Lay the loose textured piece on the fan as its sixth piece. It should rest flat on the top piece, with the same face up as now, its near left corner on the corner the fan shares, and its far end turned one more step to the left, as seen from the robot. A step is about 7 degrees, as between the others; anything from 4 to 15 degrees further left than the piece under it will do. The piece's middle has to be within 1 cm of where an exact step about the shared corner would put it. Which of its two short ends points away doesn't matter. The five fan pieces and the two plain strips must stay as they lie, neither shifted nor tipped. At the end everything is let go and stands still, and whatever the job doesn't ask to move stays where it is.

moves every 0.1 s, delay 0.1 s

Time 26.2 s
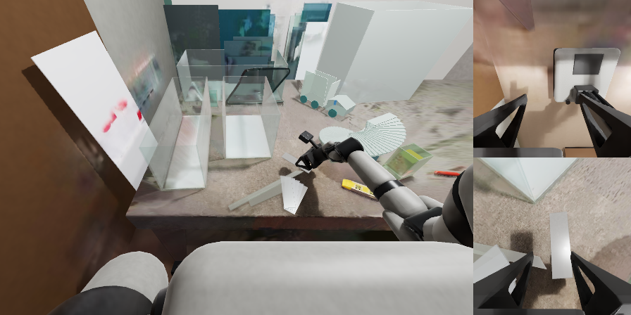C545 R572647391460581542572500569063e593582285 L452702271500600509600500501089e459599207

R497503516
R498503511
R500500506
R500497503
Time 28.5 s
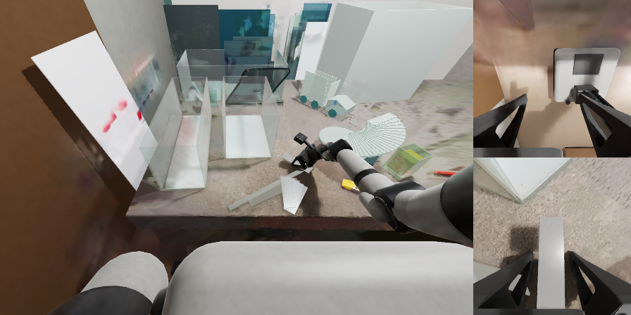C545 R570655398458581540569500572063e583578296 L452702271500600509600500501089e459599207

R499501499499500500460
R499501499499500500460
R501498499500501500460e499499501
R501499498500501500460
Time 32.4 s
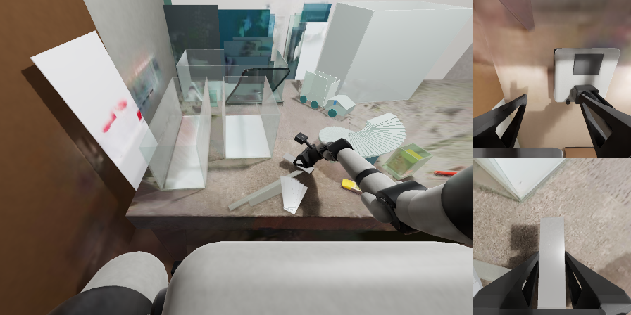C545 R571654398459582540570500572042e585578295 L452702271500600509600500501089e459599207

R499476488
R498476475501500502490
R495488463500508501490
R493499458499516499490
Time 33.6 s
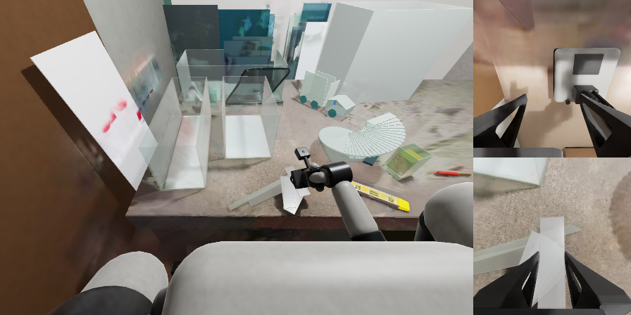C545 R560646363487582556597500522042e578605259 L452702271500600509600500501089e459599207

R491497485500510501490
R492495490501508501490
R494496495502504501490
R496497498
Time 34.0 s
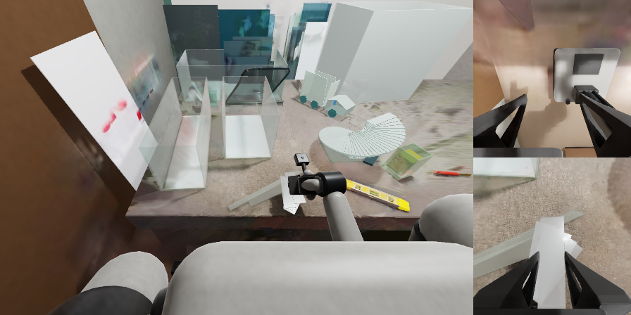C545 R557646357495582557600500509042e568609252 L452702271500600509600500501089e459599207

R500496501
R500494502
R499495502
R499497502
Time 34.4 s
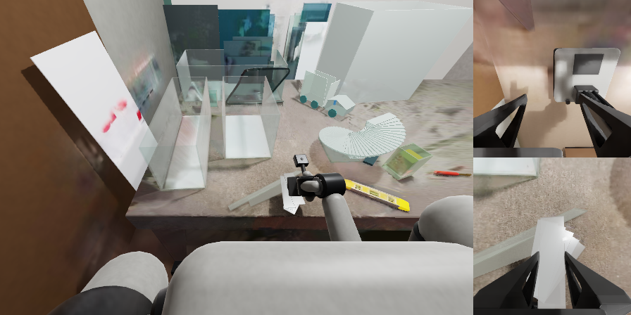C545 R557646356494582557600501509042e567609251 L452702271500600509600500501089e459599207

R500498500
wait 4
R495501500
R489502500
R483505500
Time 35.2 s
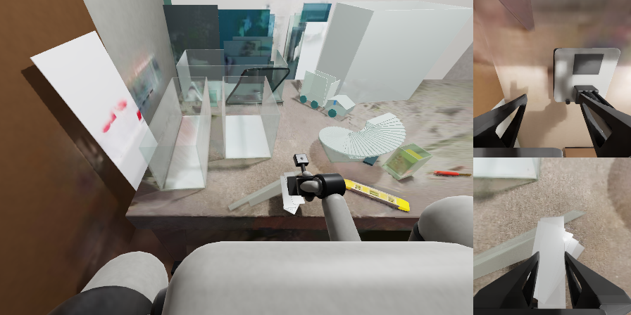C545 R556646357495581559600500508042e566609251 L452702271500600509600500501089e459599207

R482507500
R487508499
R492509499e485501498
R498508499e486501498
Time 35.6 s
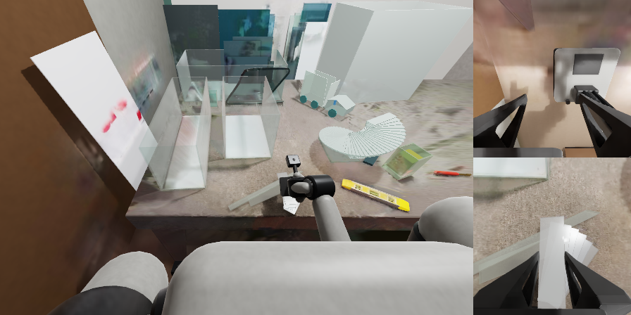C545 R550647357496581559600500508042e563610251 L452702271500600509600500501089e459599207

R493508498
R494505499
R497503499
R497502499
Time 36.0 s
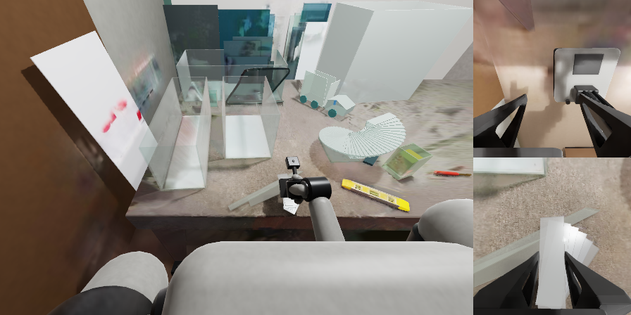C545 R550649357496581559600499507042e560610250 L452702271500600509600500501089e459599207

R497502500
R497502500
R497502500
hold
hold
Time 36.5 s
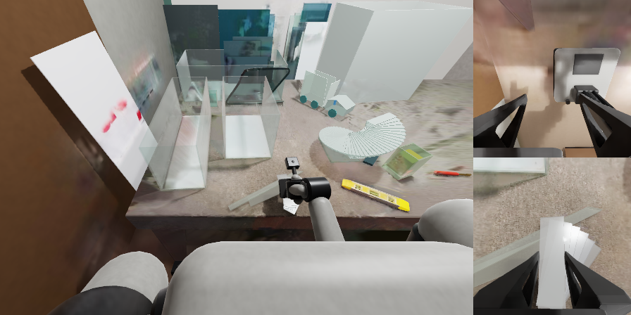C545 R550650357495581558600500508042e560610250 L452702271500600509600500501089e459599207

hold
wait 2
R500499500500499500540
R500498500500499500540
R501498500500500500540
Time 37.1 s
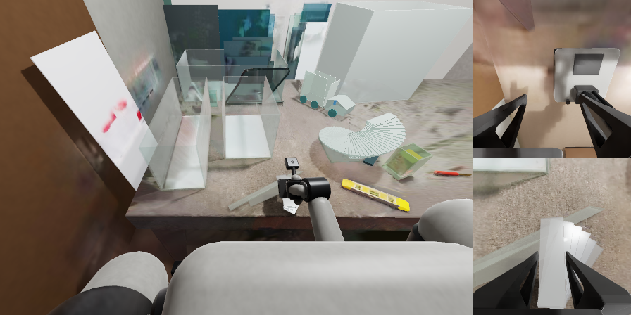C545 R549650357495581558600501508056e560610250 L452702271500600509600500501089e459599207

R501497500500500500523
R501493500500500500509
R500489500e494499502
R501480500e494499503
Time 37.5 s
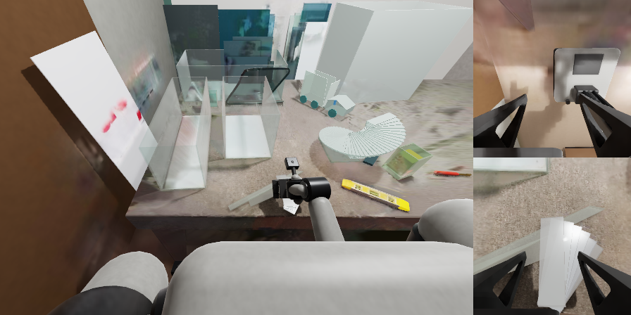C545 R550650357495581558600500508088e560610251 L452702271500600509600500501089e459599207

R499474499
R499470493
R501467490
R502472489
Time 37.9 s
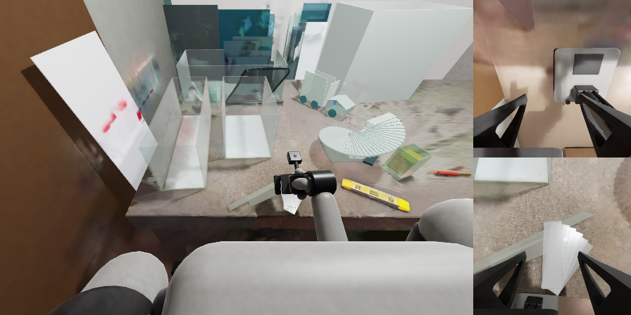C545 R549640355494581558600501509088e559610251 L452702271500600509600500501089e459599207

R502479489
R502489493
R502496496
R501500497
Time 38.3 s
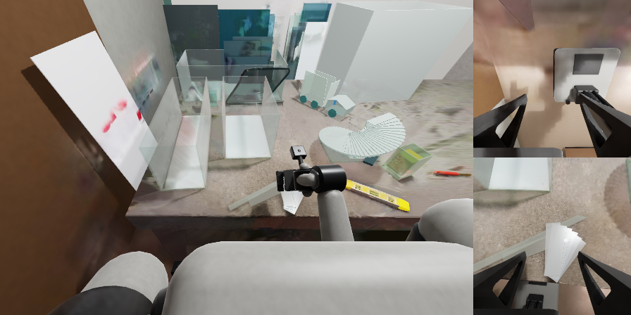C545 R549632353493581559600502509088e559610251 L452702271500600509600500501089e459599207

R501500497
R501500497
R502500497
R501500498
hold
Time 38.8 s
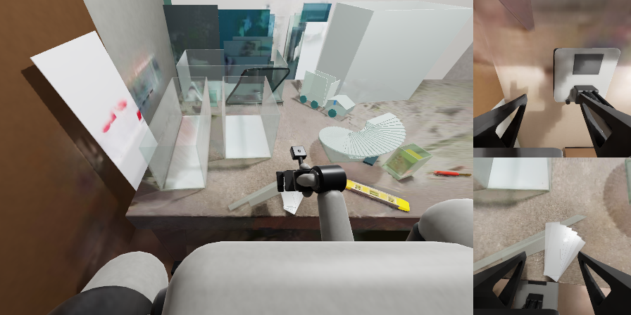C545 R550632352494581558600501509088e559610251 L452702271500600509600500501089e459599207

hold
hold
hold
hold
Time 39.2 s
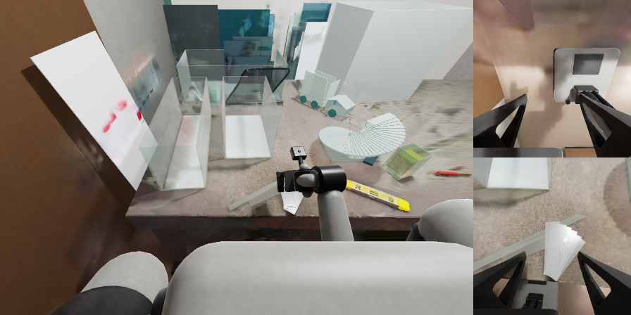C545 R550633352494581558600501509088e559610251 L452702271500600509600500501089e459599207

hold
hold
hold
hold
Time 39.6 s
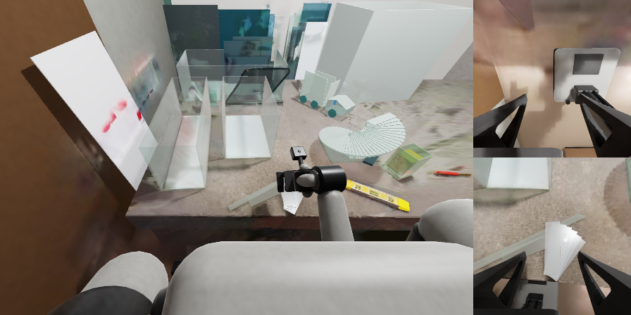C545 R550633352494581558600501509088e559610251 L452702271500600509600500501089e459599207

hold
hold
hold
hold
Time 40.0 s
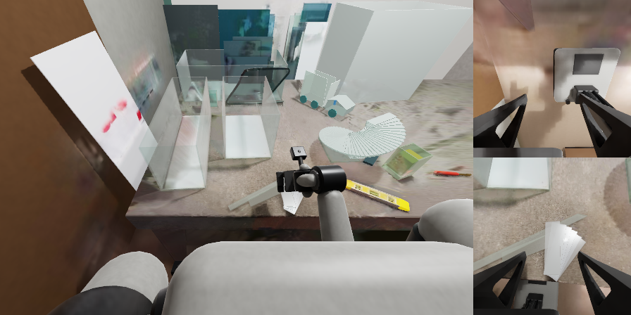C545 R550633352494581558600501509088e559610251 L452702271500600509600500501089e459599207

done
